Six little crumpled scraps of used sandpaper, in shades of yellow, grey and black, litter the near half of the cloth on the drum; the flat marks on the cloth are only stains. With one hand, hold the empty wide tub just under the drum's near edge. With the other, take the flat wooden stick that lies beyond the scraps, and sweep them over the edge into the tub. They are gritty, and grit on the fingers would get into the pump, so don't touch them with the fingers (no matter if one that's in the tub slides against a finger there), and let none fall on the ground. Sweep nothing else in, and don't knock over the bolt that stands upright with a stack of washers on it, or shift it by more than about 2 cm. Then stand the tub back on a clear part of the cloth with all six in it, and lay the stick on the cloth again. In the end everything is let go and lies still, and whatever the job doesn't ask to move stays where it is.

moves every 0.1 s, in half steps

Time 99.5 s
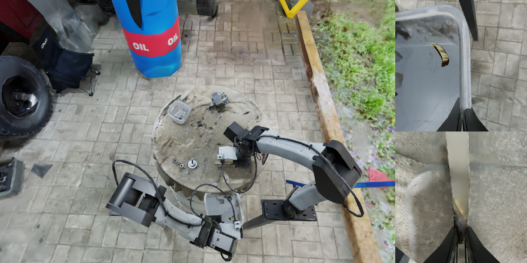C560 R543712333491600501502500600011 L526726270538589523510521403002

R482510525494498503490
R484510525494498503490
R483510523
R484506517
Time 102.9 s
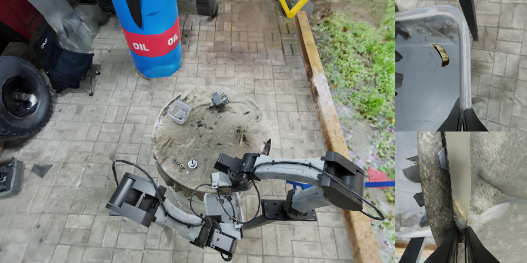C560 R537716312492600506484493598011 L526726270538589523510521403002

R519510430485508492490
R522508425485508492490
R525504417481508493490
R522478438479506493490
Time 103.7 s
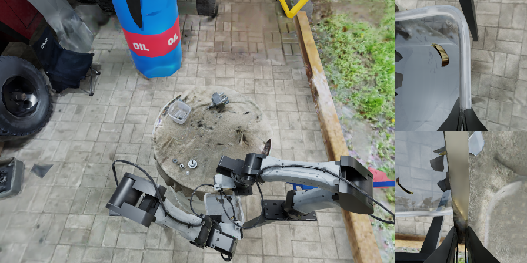C560 R540708308496600501492499600011 L526726270538589523510521403002

R488494577
R488500579496496503490
R487502583496494503490
R485504559497494505490
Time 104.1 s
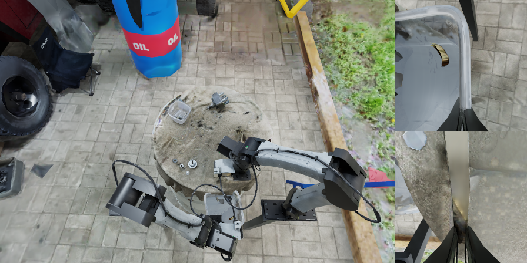C560 R541709321497600500495500600011 L526726270538589523510521403002

R484506561497494505490
R483506570497494507490
R482506588497498507490
R482508564497496507490
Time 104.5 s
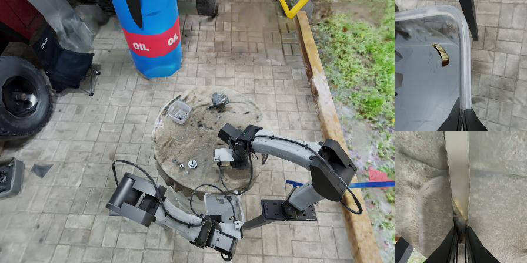C560 R541710332496600499497501600011 L526726270538589523510521403002

R482508564499496506490
R483508570499496506490
R482508590499498506490
R485510567497498507490
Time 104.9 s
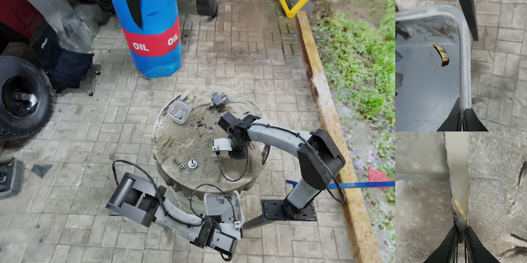C560 R540711343496600499498501600011 L526726270538589523510521403002

R484510565497498507490
R483510572497498507490
R484510588499500506490
R488514565
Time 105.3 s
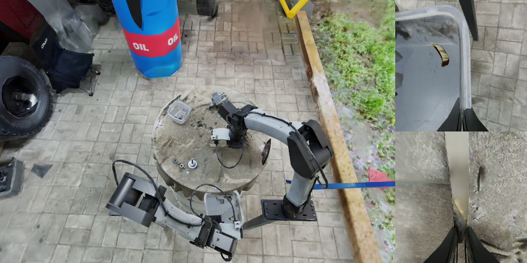C560 R539712355494600500500500600011 L526726270538589523510521403002

R488514563497498505490
R487512571497498505490
R489514583497500505490
R494516562495500505490
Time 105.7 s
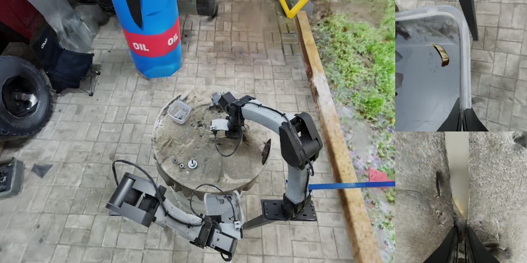C560 R538713367493600501501499600011 L526726270538589523510521403002

R492518552495500505490
R491516544495498505490
R489516544497500505490
R492518538
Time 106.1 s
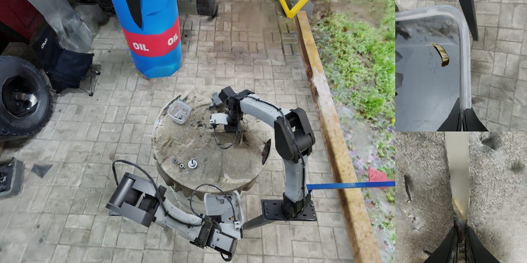C560 R537715375492600501502499600011 L526726270538589523510521403002

R493518532494500503490
R494520525494498503490
R494520523494498503490
R495520519494498503490
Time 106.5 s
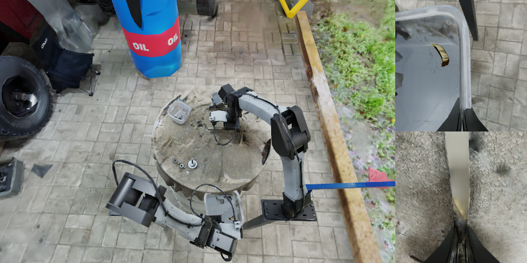C560 R537716379492600501502499600011 L526726270538589523510521403002

R495520521495500505490
R495522521495500505490
R494522515
R493518507
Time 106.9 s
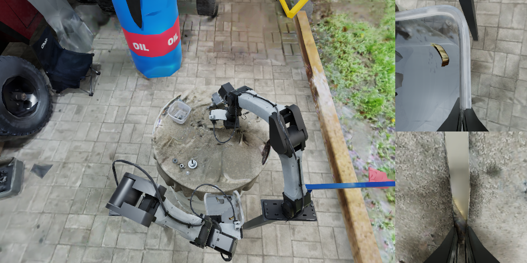C560 R537718381492600500503500600011 L526726270538589523510521403002

R492518503
R493518505
R493522505
R500500500500500500490
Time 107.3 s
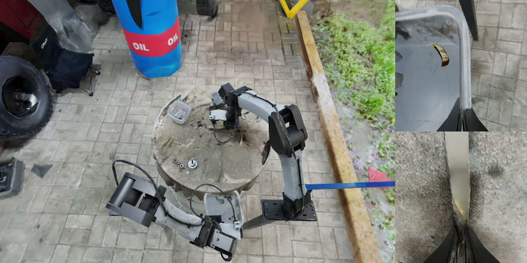C560 R537718381492600500503500600011 L526726270538589523510521403002

R500500500
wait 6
R500490478
R503480453
R503474429
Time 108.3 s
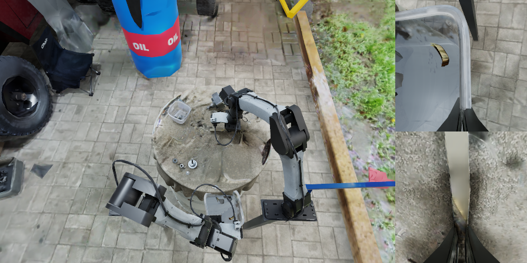C560 R539719376493600498503503600011 L526726270538589523510521403002

R495464422504500499490
R491470433
R495484430504500497490
R500494425503500495490
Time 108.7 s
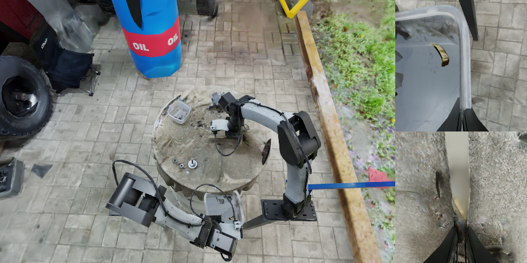C560 R538715364493600498502502600011 L526726270538589523510521403002

R502496427501500494490
R500494427503500495490
R502496425503500495490
R503496429503500493490
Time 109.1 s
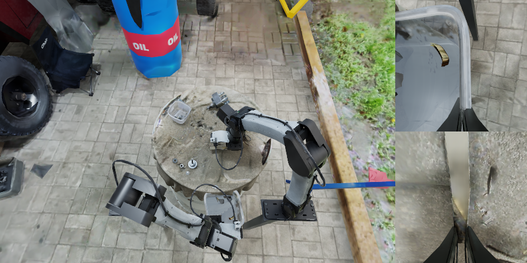C560 R539715350497600497499503600011 L526726270538589523510521403002

R500496427503500493490
R502498425503502493490
R505498428503502493490
R503498429503502495490
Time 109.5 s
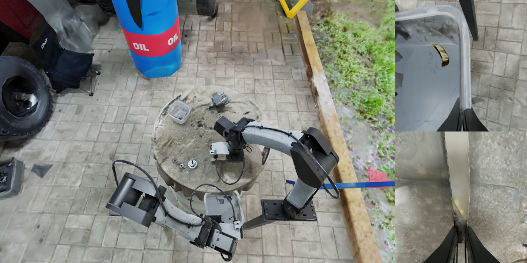C560 R539714338500600497497503600011 L526726270538589523510521403002

R503500431503502495490
R503500433503502495490
R503500457503504495490
R502500465503504495490
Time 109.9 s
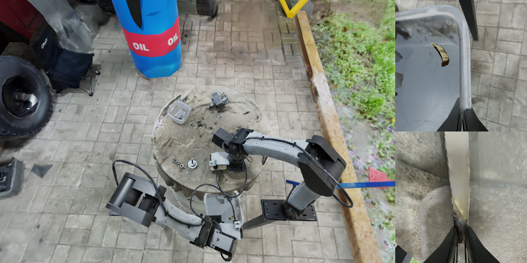C560 R539714328503600497496503600011 L526726270538589523510521403002

R505500467503504495490
R506500463
R505500469
R506500475
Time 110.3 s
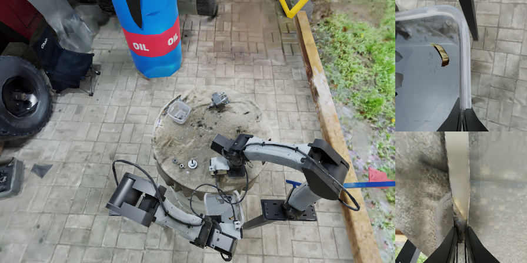C560 R539714323503600498497502600011 L526726270538589523510521403002

R504502477501502496490
R505502479
R505502479
R507502479
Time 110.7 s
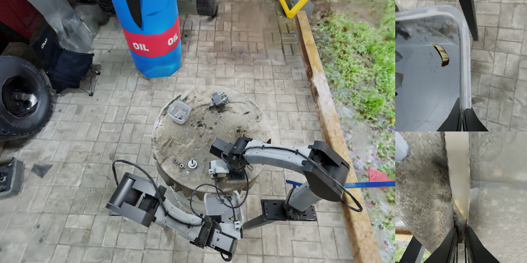C560 R539714320504600498497502600011 L526726270538589523510521403002

R505500483
R506500489
R507500493
R507500495
